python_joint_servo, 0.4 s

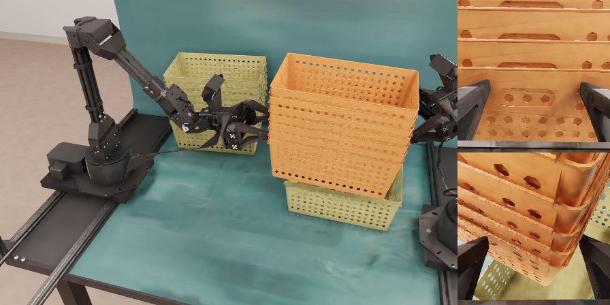R joints -79 -36 52 61 97 -113, 75 -274 264, -42 79 -44, 88 47 1, 70. L joints 4 -1 48 6 -55 -4, 16 5 267, -2 -99 14, -100 2 0, 69. Camera -789 -166 807, 75 26 -60, 30 -95 -4
right.servo_j([-1.385, -0.632, 0.911, 1.059, 1.697, -1.976])
right.gripper.move(0.070)
left.servo_j([0.063, -0.026, 0.836, 0.110, -0.958, -0.062])
left.gripper.move(0.069)

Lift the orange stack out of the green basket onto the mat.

right.servo_j([-0.997, -0.822, 1.019, 1.244, 1.390, -1.747])
right.gripper.move(0.069)
left.servo_j([-0.195, -0.086, 0.927, -0.245, -1.048, 0.158])
left.gripper.move(0.068)
